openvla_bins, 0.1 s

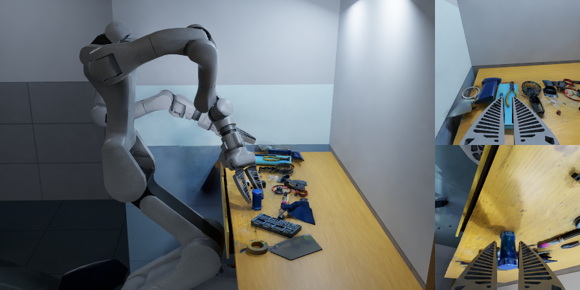R 129 181 1772, 36 90 -24, 83 -19 52, 44. L 144 -20 2141, 90 43 4, -12 34 -93, 17. Camera 817, 0 -94 -34

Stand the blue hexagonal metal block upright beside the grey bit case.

128 128 128 128 128 128 102 128 128 128 128 128 128 37
